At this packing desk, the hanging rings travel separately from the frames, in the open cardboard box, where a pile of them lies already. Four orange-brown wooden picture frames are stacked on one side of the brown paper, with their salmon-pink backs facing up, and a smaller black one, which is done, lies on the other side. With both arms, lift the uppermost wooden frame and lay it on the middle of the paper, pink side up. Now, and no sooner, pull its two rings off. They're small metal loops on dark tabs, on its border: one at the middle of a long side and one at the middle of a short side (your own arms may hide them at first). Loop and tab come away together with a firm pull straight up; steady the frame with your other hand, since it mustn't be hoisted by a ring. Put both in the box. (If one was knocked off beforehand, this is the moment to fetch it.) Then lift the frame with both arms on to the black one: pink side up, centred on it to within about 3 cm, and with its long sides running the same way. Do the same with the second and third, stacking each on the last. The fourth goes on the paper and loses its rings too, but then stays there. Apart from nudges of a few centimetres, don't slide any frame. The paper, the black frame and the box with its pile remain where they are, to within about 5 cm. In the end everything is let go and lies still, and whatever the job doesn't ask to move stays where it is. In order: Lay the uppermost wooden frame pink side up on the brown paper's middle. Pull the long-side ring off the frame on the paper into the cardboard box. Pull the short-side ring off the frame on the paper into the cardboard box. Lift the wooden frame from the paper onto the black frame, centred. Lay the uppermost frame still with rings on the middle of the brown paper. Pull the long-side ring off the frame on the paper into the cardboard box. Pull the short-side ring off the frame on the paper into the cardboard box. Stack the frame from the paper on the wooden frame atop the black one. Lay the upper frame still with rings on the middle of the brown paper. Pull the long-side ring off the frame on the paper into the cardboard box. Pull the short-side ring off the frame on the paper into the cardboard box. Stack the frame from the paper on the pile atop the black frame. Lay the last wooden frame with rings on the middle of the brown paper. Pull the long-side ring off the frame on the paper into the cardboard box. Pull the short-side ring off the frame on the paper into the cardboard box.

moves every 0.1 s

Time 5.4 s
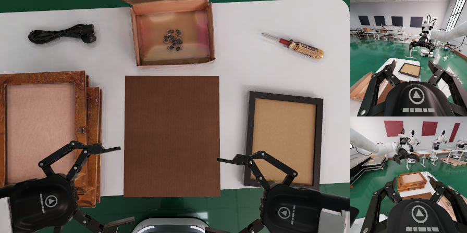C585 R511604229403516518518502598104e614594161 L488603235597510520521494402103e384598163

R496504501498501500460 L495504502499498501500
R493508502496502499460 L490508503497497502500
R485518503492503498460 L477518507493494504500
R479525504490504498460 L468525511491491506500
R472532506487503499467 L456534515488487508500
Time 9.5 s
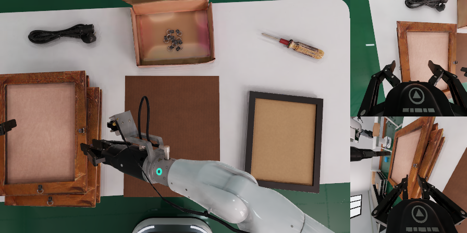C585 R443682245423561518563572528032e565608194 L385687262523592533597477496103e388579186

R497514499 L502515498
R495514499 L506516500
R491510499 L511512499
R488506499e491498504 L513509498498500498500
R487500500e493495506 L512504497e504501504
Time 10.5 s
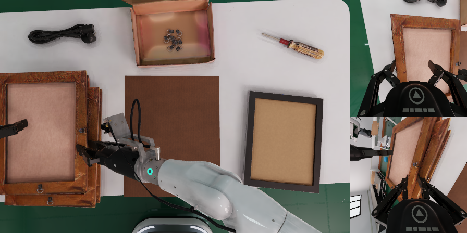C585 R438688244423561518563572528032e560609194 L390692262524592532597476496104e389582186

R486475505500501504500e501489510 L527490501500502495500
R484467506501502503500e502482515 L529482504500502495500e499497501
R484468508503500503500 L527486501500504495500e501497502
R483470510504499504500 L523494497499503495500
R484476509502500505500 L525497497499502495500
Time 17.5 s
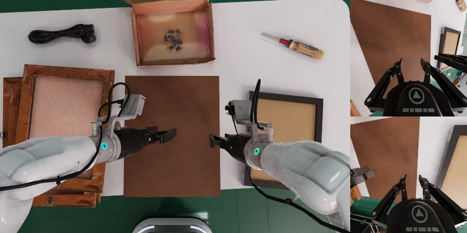C585 R534698249482597513598518500042e588581201 L497698254549586514587452490061e416601197

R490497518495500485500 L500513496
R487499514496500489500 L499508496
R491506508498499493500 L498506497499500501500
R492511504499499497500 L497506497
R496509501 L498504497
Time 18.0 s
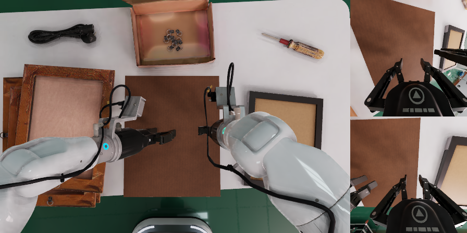C585 R532701255500600507600500499042e563579211 L497702253549586513587452490061e417602196

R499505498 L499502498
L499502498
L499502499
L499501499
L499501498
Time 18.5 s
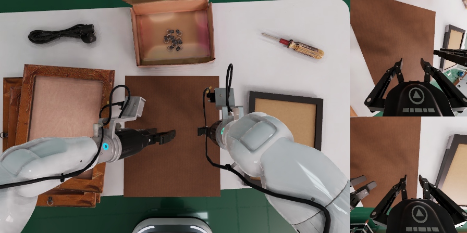C585 R532701255500600507600500499042e563580211 L496702253549586513587452490061e417602196

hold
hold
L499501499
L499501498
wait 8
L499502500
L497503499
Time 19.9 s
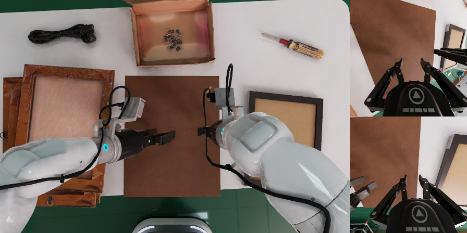C585 R532701255500600507600500499042e563580211 L496703252549586513587452490061e417603196

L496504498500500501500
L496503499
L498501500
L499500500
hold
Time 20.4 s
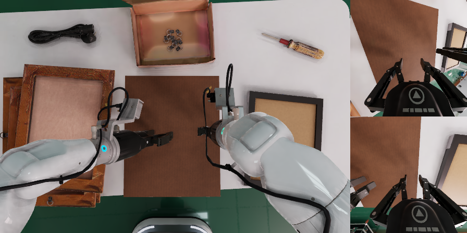C585 R532701255500600507600500499042e563580211 L495704252548587513588453490061e416603195

hold
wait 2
R495492500500500502500 L496489501500500501500
R490484499500500504500 L491477502501500502500
R483471500501500507500 L481459506503501503500
R479463501502501509500 L474449507504501504500
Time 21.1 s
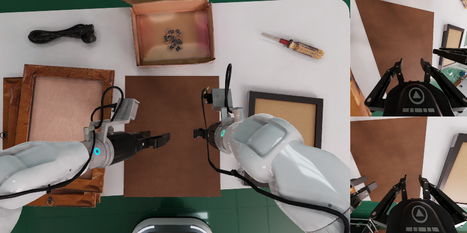C585 R525695253493599507600507499042e567577211 L491693251546588513589455490061e411598196

R473462501502501511500 L462450511504500505540
R468464500502501512500 L454455514505500505540
R462472499502501513494 L443470516504499504533
R457479499502500513494 L438483517504499504514
R454488496502500512495 L434495517503498505500
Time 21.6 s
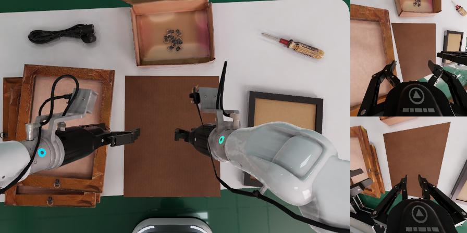C585 R506681253472595510596529498037e574574209 L467679257539590519592463486103e399587194

R451493493501500512500 L435499516503499504500
R451496493501500512500 L436501516503498503500
R450496493501500512500 L435501515503497503500
R449496491501499512500 L437501515503498504500
R448496492501499512500 L437500516503498504500
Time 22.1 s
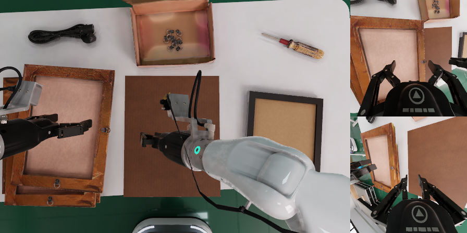C585 R482678250453587513588548499036e574581208 L435680263533591524594470484103e392583189

R448497492501500512500 L438500516503498503500
R448497491501500512500 L438500516503498503500
R453499490501499511500 L442501515502498503500
R458500492500500509500 L448500515502498502500
R473507494500500506500 L468506512
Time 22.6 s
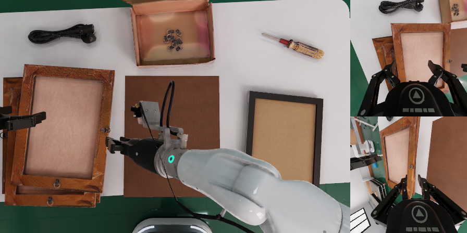C585 R460677247438577514578562500036e570590205 L405683268527592527596477484103e392578191

R484512496500500504500 L485511509502498500500
R495510497 L499507507e507500506
R498504498 L501503502e504499504
R498499500 Le504497504
R499498501 L501499501e504497504
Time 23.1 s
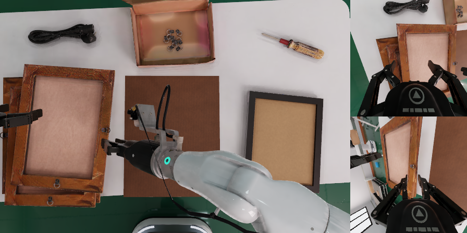C585 R458681246437576514577564499036e568594204 L403685270527592529596477484103e395578194

R499498501 Le504497504
Le504497504
Le504497505
Le504497505
Le504497505
